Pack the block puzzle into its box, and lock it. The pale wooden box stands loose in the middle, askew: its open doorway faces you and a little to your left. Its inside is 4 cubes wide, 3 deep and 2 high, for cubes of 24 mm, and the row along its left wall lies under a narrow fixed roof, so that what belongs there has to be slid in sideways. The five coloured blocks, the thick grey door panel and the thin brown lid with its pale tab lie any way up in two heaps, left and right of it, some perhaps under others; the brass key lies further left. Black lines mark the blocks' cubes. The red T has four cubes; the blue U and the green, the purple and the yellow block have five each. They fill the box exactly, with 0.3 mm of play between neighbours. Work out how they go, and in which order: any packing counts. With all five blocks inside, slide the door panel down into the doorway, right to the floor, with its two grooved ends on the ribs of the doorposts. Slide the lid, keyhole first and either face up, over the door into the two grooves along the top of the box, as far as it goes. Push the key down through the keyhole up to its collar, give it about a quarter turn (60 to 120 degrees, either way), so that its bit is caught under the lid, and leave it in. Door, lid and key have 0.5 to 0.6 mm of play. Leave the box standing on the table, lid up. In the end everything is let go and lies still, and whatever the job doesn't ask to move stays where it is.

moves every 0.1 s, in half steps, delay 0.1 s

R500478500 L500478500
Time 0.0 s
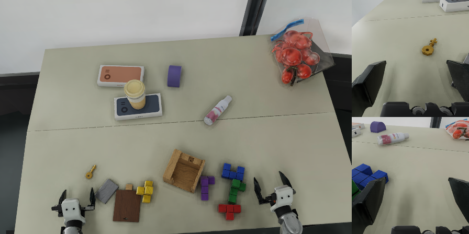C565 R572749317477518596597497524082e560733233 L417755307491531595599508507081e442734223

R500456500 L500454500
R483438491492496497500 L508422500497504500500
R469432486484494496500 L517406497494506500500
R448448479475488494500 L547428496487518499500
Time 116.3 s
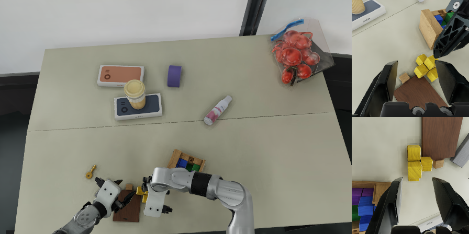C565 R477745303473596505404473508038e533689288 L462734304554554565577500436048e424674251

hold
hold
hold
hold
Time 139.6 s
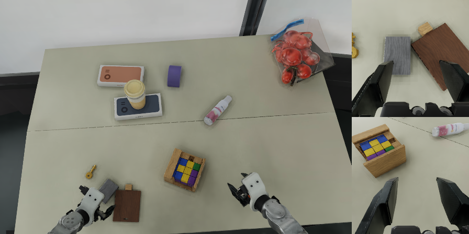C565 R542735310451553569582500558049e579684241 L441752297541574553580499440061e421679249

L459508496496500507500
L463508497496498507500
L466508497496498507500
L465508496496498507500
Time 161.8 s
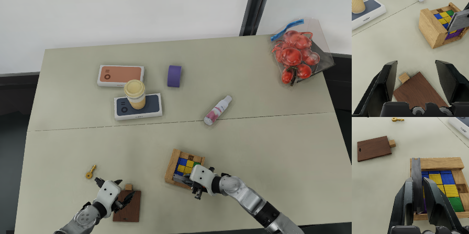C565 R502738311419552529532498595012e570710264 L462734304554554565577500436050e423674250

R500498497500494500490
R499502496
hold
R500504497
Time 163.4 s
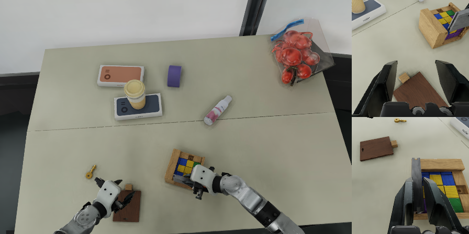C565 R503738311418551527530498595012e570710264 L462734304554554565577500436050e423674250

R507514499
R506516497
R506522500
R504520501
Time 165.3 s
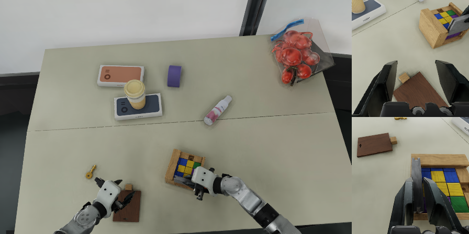C565 R503743311417550526529497596012e570713263 L462734304554554565577500436050e423674250

R500520500
R500520500
R500516500
R500510500
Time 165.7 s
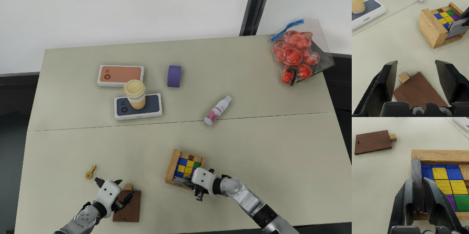C565 R503745311417550526529497596012e569714263 L462734304554554565577500436050e423674250

R500506500
R500506500
R500506500
R500506500
R500504500
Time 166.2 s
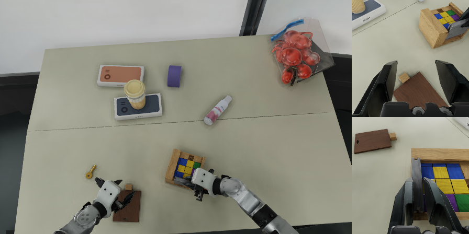C565 R503746311417550526529497596012e569714263 L462734304554554565577500436050e423674250

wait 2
R501498501499498501490
R500494503
R501498501
R501504501
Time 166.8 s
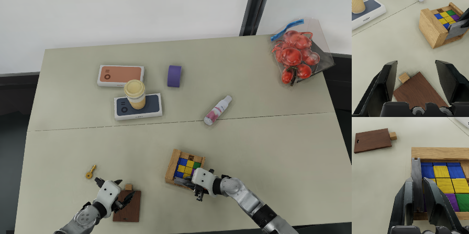C565 R503746311417550525528498596012e569715263 L462734304554554565577500436050e423674250

R501502501
R501500501
hold
hold
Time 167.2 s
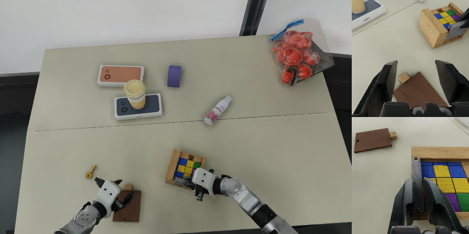C565 R503747311417549525528498596013e569715263 L462734304554554565577500436050e423674250

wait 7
R501498501500500500514
R501498501500500500507
hold
hold
hold
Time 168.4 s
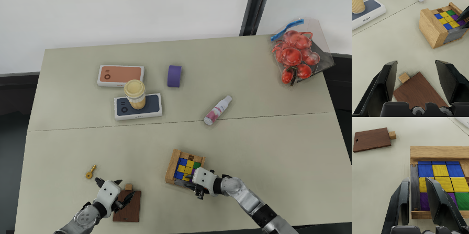C565 R504746311417550526528498596019e569714263 L462734304554554565577500436050e423675249

hold
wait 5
R514486494 L499504501503514508486
R527470490 L499508501507528516486
R545456483499504501500 L497510503508534520492
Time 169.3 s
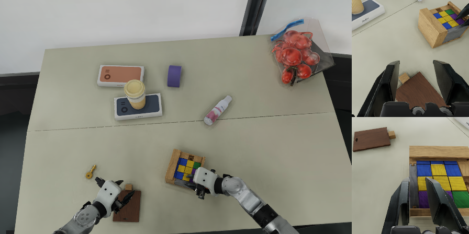C565 R506744311418550526528496596019e571712261 L462734304557555562572503431037e423675249

R554454480497508503500 L496510501508534523500
R545462483496508504500 L496510501504526518500
R542470492497518506532 L494510503506530520500
R548482497499530504532 L496510504507534521500
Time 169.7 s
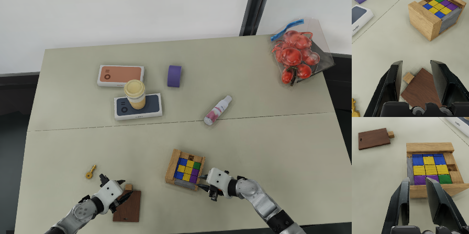C565 R515738309419551530534498594031e576706255 L461736304562559552557512419036e421679249

R558486502499538501519 L494510506511538526500
R555484505500538503500 L494508506510540527500
R557482506500540503500 L491508506511540528500
R558484507500540503500 L490510507511538528500
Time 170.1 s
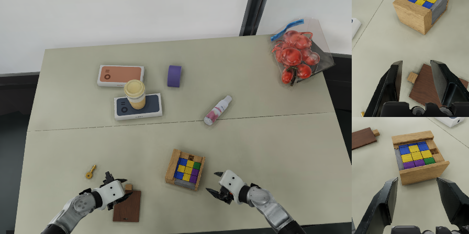C565 R526737309430552548556499583050e579699247 L461738304565564540533524409036e419687248

R558484507500540503500 L489514506510538527500
R559484509500542503500 L490512504510538527500
R561484507500542503500 L487516501508538528500
R559482509501542501500 L489516500507538527500
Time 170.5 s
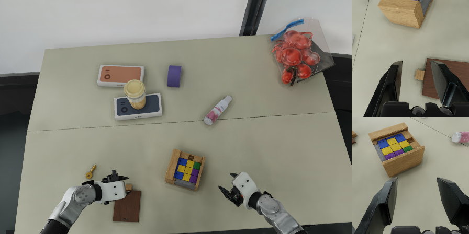C565 R537736309444554563574499567050e580690243 L460740305563572529506533406036e418695250

R540484509503528503500 L492510500504524518500
R517488509504514504500 L492508500504524518500
R506494506501504504500 L493508501507530521500
R507504501 L494506506511538523500
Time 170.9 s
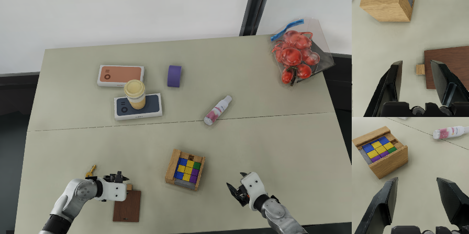C565 R541733310451552569581499559050e578683242 L459742305559578521485535408036e419699254

R508506500 L492510503510540524500
R508506500 L490510501510540524500
R507504499 L492510503510540524500
R504504499 L492510503510540524500
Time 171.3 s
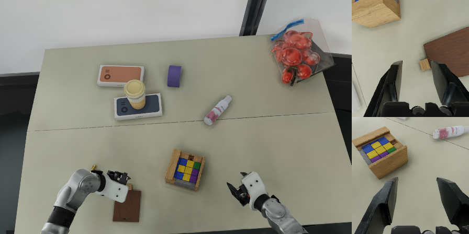C565 R542734310451553569581499558050e578683242 L458744306552585511458536417036e421702259

L492510503510538524500
L492510503508538525500
L494510503508540523500
L494508503508540523500
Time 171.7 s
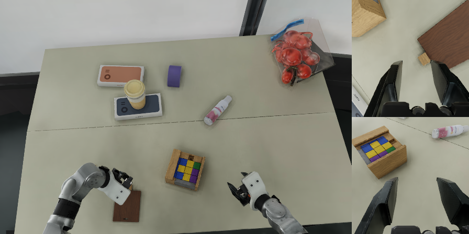C565 R542734310451553569581499558050e578683242 L457746307541591505435532431036e423704264

L492510503510540524500
L493508504510540524500
L494508506510540524500e515484527
L494508506508540523500e514480526
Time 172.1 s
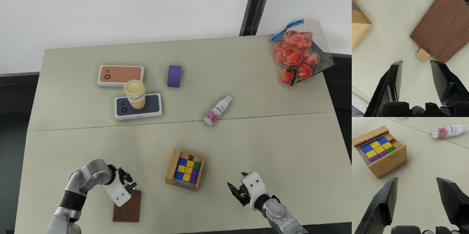C565 R542734310451553569582499558050e578683242 L456748308528596501416525451036e427704269

L493510501508540523500
L494512500507540521500
L497508503510540521500
L497506506511540523500
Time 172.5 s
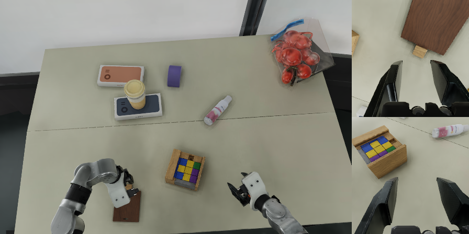C565 R542734310451553569582500558050e578683242 L454750309513599500403512477036e430702274

L496506507510540524500e514482520
L497504508511542523500e514480520
L496508504508540523500
L497508500504526516500
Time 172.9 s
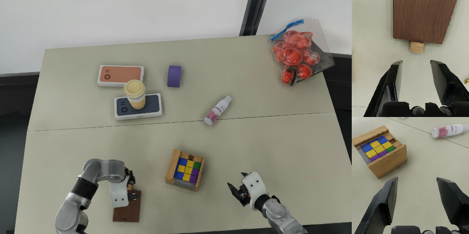C565 R542734310451553569582500558050e578683242 L453752310499600504400499500036e432701276

L503500503503514506500
L504494504
L506494506
L506494506
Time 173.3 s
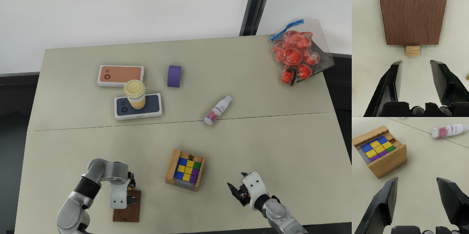C565 R542734310451553569582500558050e578683242 L453752309497600504400497504036e432701277

L506492506
L504494504
L503496503
hold
